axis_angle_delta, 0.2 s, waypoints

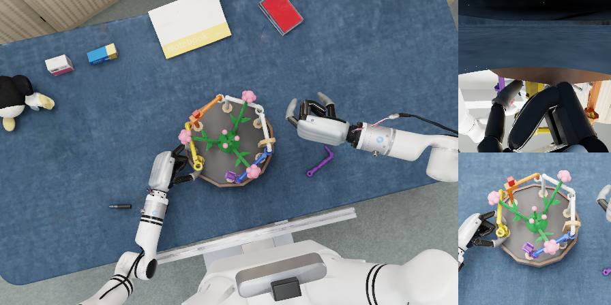R 381 -189 222, 74 -12 -66, 2 99 -15, 48, tips -23 95 124, -38 136 140, -30 83 79, -44 83 63, -60 81 54. L 315 106 70, 3 -100 0, 100 3 0, 36, tips 19 95 124, 41 127 141, 32 81 77, 43 81 61, 56 86 48. Camera 225 42 1008, 10 -2 -99, -24 -97 0

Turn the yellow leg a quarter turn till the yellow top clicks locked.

right position: -0.1 0.0 0.1; gripper: 5.2; thumb: 0.0 0.1 -0.1; index: 0.0 -0.2 0.0
left position: -0.1 0.0 0.1; rotation: -0.02 0.32 0.95 0.3; gripper: 0.0; thumb: -0.2 0.3 -0.5; index: 0.0 -0.7 -0.2
